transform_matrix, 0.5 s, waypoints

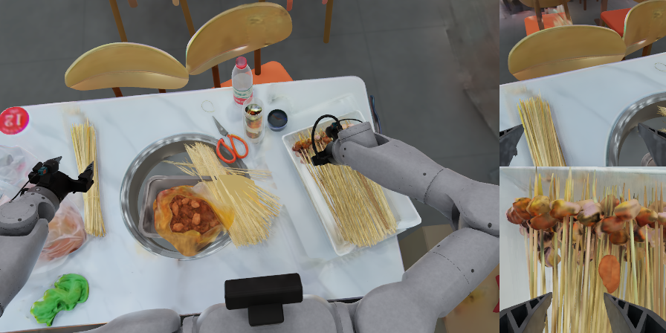R 461 -232 107, 30 10 -95, 28 -96 -1, 36. L 457 430 233, 79 -20 -58, -25 -97 -2, 83. Camera 9 17 1285, 35 -2 -94, -10 -100 -1
right matrix: 0.914 0.277 0.298 0.461 0.260 -0.961 0.097 -0.232 0.313 -0.011 -0.950 0.107; gripper: 0.036
left matrix: 0.556 -0.255 0.791 0.457 -0.163 -0.967 -0.197 0.430 0.815 -0.019 -0.579 0.233; gripper: 0.083

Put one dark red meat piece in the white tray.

right matrix: 0.908 0.224 0.353 0.402 0.218 -0.974 0.059 -0.041 0.358 0.023 -0.934 0.113; gripper: 0.037
